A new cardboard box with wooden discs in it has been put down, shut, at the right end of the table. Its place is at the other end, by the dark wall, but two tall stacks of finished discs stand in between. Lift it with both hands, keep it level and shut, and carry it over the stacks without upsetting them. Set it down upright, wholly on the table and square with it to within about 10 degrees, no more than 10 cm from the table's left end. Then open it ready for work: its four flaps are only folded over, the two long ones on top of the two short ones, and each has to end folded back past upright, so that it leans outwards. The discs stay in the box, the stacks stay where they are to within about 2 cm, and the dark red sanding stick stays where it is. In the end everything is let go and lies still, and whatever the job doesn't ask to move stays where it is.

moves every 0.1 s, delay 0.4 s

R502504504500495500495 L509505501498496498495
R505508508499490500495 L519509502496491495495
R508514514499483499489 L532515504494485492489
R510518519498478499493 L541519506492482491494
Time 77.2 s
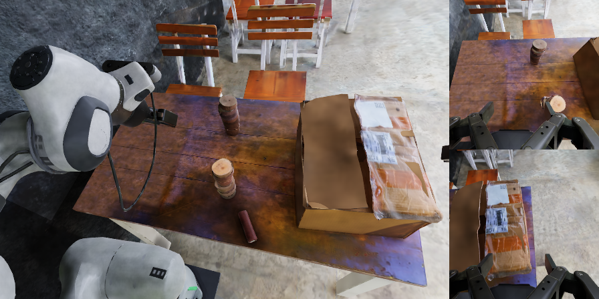C555 R605627317513588545596500473088e549578177 L437624361513588545597499474087e415577212

R511521523498475499487 L546521508491480490488
R512521524497474498493 L547522509491479489493
R514519525497474498487 L547521509491479489487
R516516525497474497493 L547519509491479488493
R517515525497475497487 L548517509490479488487
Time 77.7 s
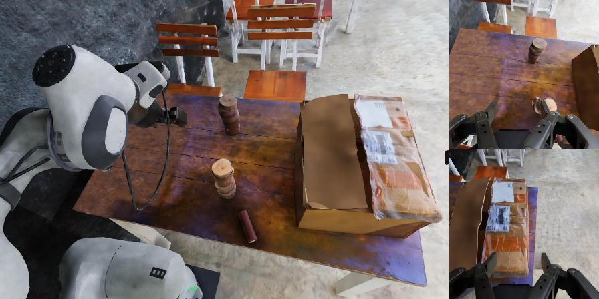C555 R607629319508588547599499485077e552576178 L443627361513590542599492486076e417575213

R518515525497475497493 L549516510490479488494
R518515525497475496487 L550516510490479488488
R518515525497474496493 L550516510490479488493
R518516525497474496487 L550517510490479488487
R518516525497475497492 L550517510490479488493
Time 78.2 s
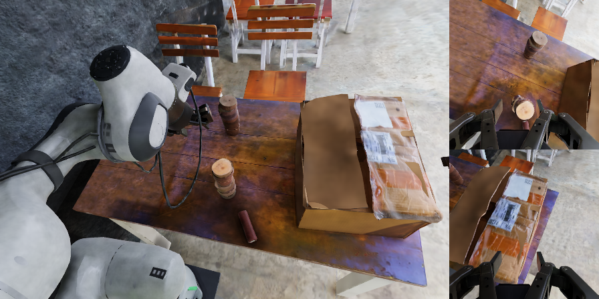C555 R610639327491589545598499520060e570566187 L461638362515593535596478517059e422566223

R517516524497475497487 L550518510491479488487
R515516524497475498493 L550518510491478488494
R513515524496474499487 L549518510490478488487
R513514524496474500493 L549518510490478488493
R513514525497474499486 L548518511490478488487
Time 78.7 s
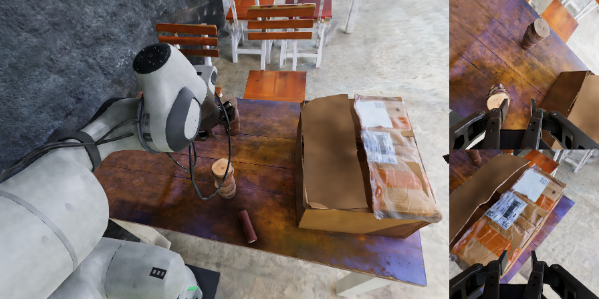C555 R615646333482590539588497547044e582560199 L476644364519594529586470542043e427559233

R514514525497475499493 L548518512490478488493
R514514525497475499487 L547518512490478488487
R514515524497475499493 L547518512490478488494
R515514525497474498487 L547518512490478488488
R516513524496476497493 L545517512491479488493
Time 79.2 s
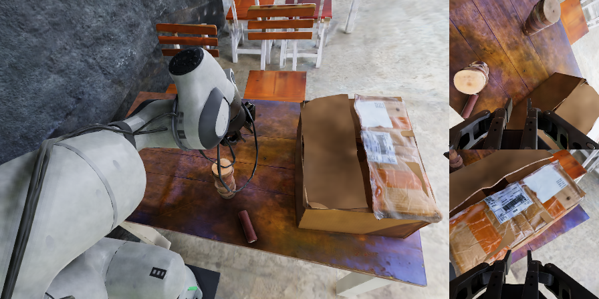C555 R620654340472592529566497575026e591555219 L494653365525594523564466569026e432554247

R515508520497482495493 L535512511493484491494
R516507518496484493493 L530510510494486492493
R513507516496485493493 L526507509494488492494
R511508513496486495494 L524506508495489493494
R511508510497489497500 L522505507496490494500
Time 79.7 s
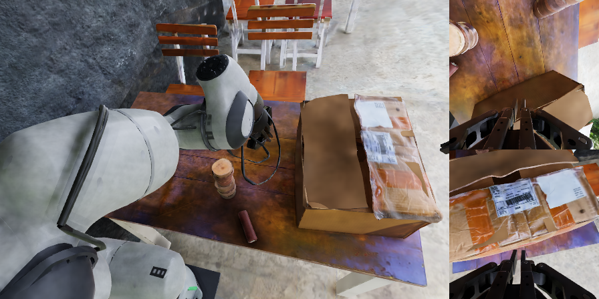C555 R623661346462590520543498590010e589553240 L509660366531593520541468585010e436551260

R508505508499491500500 L519504506497491495500
R506501507500493502500 L517503506497492495500
R504498507501494502490 L514502505497493495490
R503497508502494502497 L513501506497494496497
R502497509502494502497 L513501506498494496497
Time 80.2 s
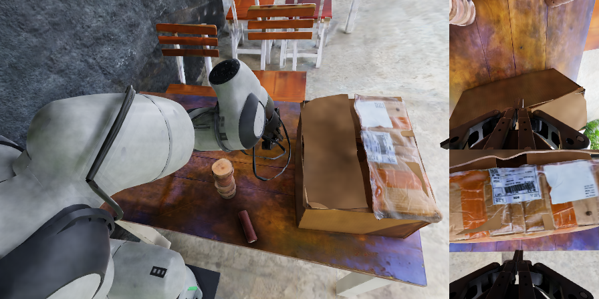C555 R627665351467594508525500597003e571556267 L518664368535592519526471592003e439550269

R501499509501494503500 L514501506498494496500
R501499508501496502500 L511500505498495497500
R502499507500497502500 L508499504498497497500
R501498506 L506498504499498498500
R500497506 L505497504
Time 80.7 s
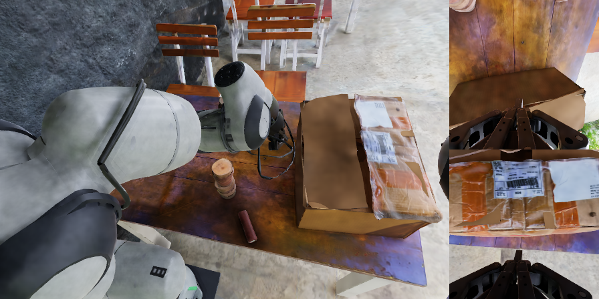C555 R629666352467594506518500598000e570558272 L522666369537591519518473595000e440550273

R500497505 L504497503
R500496505502499502500 L504497503
R501497504 L504497503
R501498503 L503499502
L502500501
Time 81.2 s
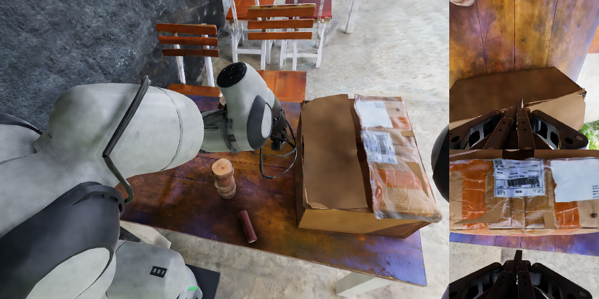C555 R629667353466594504515501599000e570559274 L523667369538591518516474595000e440551275

hold
hold
hold
hold
hold
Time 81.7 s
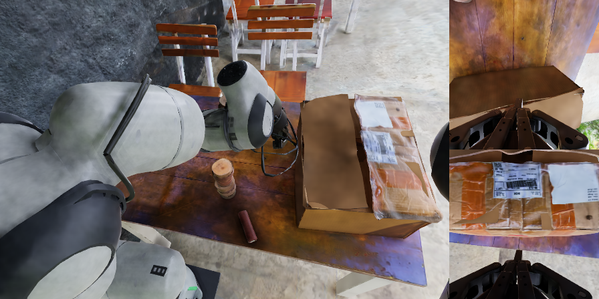C555 R629666354465593505514500599000e570560275 L524666370539590519515474595000e440551275

hold
R496510500 L502509499
R493519501 L505519499
R489533501 L508532499
R488543501 L509541498
R491538499 L506536497
R493535498 L505534497499500501500
R494529498 L504529497
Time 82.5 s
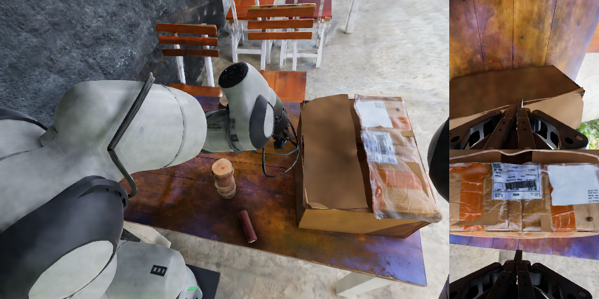C555 R628667354464593505514500599000e570560276 L525667370539590519515474595000e441551276

R495525499 L505524498
R492520499 L508519497
R491515499 L510515496
R490511499 L511511496
R493507498 L509507497
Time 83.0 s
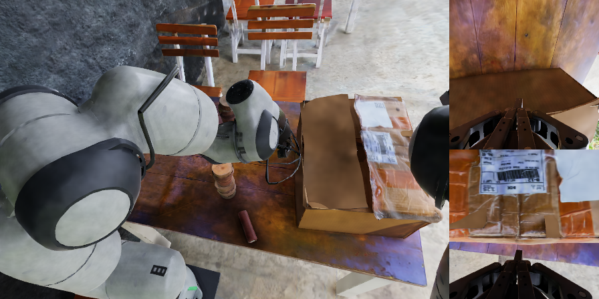C555 R624680356464593504514501599000e568563281 L528680370540590518512475596000e443553289

R492505498501500500500 L508504498
R491503498 L507502499
R490502498 L507501499
R489501498501501501500 L506501499501502501500
R489500498 L507501498
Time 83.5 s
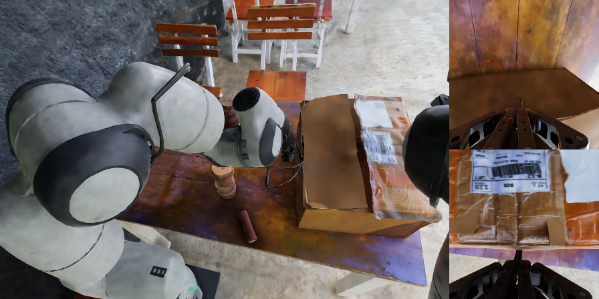C555 R621684356464593504514501599000e568564283 L531685369540590518512475596000e444555294

R489500498 L507501498
R489500498 L507501498
R490500498 L507501498
R489500498 L507501498
R489500498 L507501498
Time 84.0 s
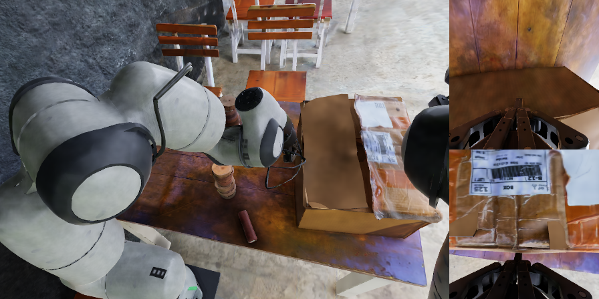C555 R620685356464593503513502599000e568564283 L532685369539590518512475596000e445555295

R489500498 L507500498
R489499498 L507500498
R489497498 L507500498
R489495498501501503500 L507500498
R489495498500500503500 L507500498
R489495498500500504500 L507500498
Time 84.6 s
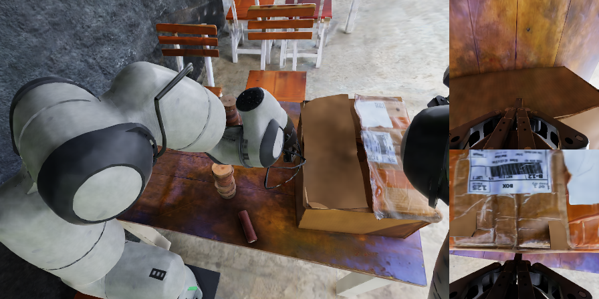C555 R620686356465594504513501599000e567564283 L532685369539590519513474596000e445555295

R489495498500500504500 L507500497
R489495498500500504500 L507500497
R482493499500500506500 L512498497500501498500
R475491500500500508500 L518495497501501497500
R467487502501500510500 L524492497501502496500
R460484503501500512500 L530488497501502495500
R454481505502499514500 L535484498502502495500
R448477507503499516500 L541480498503502494500
R449472508503499516500 L541475498503502494500
R450467508503499515500 L542470496502502494500
R450453509502499515500 L542455494502503494500
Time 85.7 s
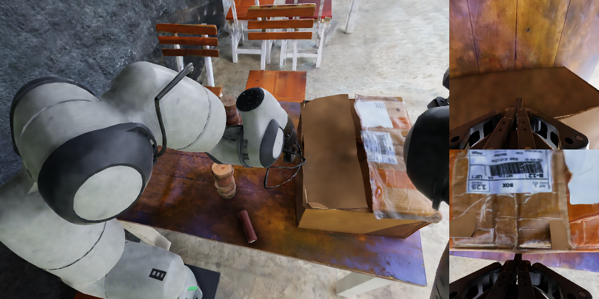C555 R620686356465594505514500599000e568564282 L532685369539590519513474596000e445555295

R451439508502498514500 L542440492501503494500
R451444506501497514500 L543442490501503494500
R448431505501496514500 L539427487500503494500
R448442504500496513500 L538437484500503494500
R445432504499496512500 L536427483499503493500
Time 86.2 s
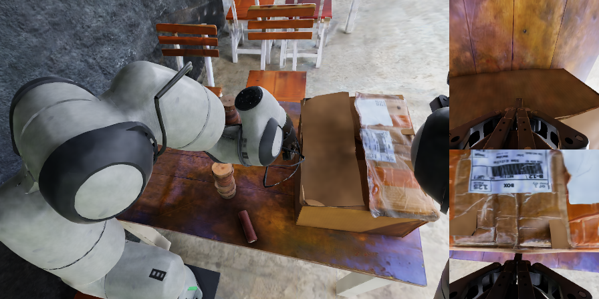C555 R619683356464593507516498599000e569562279 L532683371539590521512473595000e445555294

R446444504499495511500 L537439482499503493500
R441435505499495511500 L532430483499503493500
R443446504499495511500 L534442483499503493500
R439436504498496511500 L530432483499504493500
R443446503498496511500 L533443482499504493500
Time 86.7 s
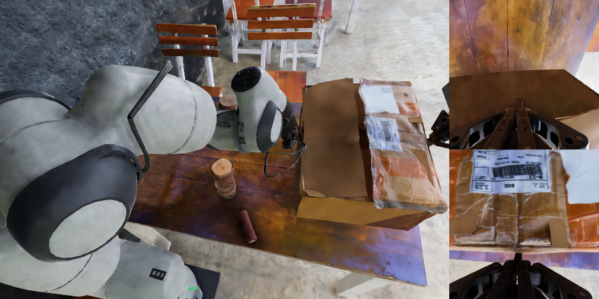C555 R619669357462592510517497598000e573557269 L531670373539590521512472595000e442552284

R437437504498496510500 L527434483499504492500
R440447504499496510500 L531445483499504492500
R444456503499496509500 L534455482499505492500
R439447504499496509500 L529446482499505492500
R442454502498496509500 L532454481499505492500
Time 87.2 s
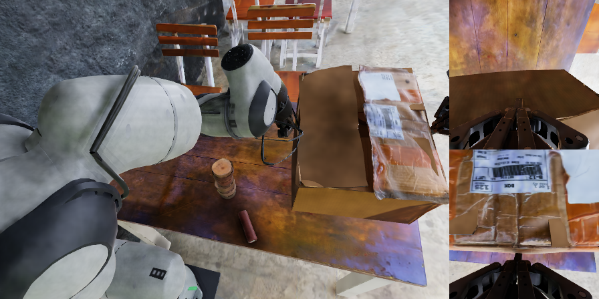C555 R615658358461592510517497598000e576554261 L528658374538590521512473595000e440551275

R432442505498496509500 L521442483499506492500
R436448504499496508500 L526449483499506492500
R442456503499496508500 L531456481499506491500
R436448503499496508500 L525449482499506491500
R441455501498496508500 L531457480499506491500
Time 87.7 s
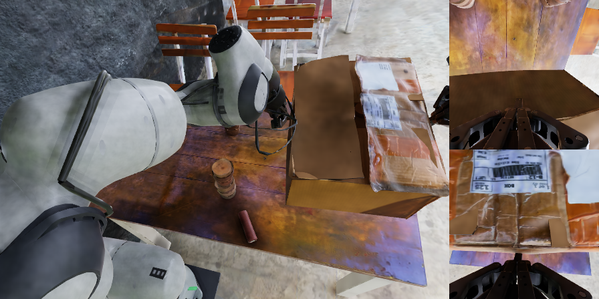C555 R611649359460591510517497598000e578552254 L523648375538590521511473596000e437550268

R429446504498496507500 L518448482498506491500
R435453503499497507500 L524454482499506491500
R441460502499497506500 L530461480499506491500
R434454502499497506500 L522455481499506491500
R440459501498497506500 L528461479498506491500
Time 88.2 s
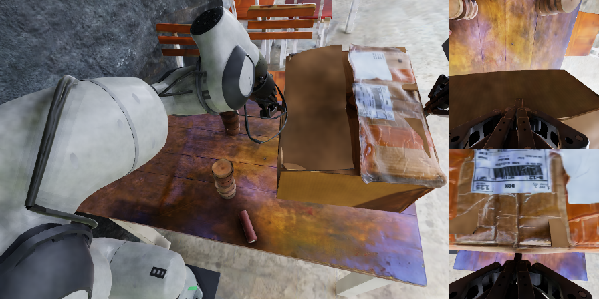C555 R603640360459591510517497599000e580552249 L516639377539590521512472595000e435551262

R430455503498497506500 L519457481498506491500
R437461503499497506500 L526462481499506492500
R432459504499497506500 L520461481499506492500
R429459504499497505500 L517460481499507492500
R435462503499497505500 L523465480498507492500
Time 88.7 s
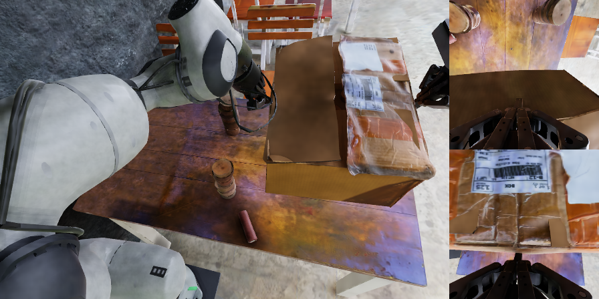C555 R595632362459591509517497599000e581551245 L508632378539590521511472595000e433551258

R429462504499497505500 L517464481498507492500
R438467502499497505500 L525469479499507493500
R431466503499498505500 L518469480499507493500
R427465504499498505500 L514468481499507493500
R433468504499498505500 L520471479498507493500
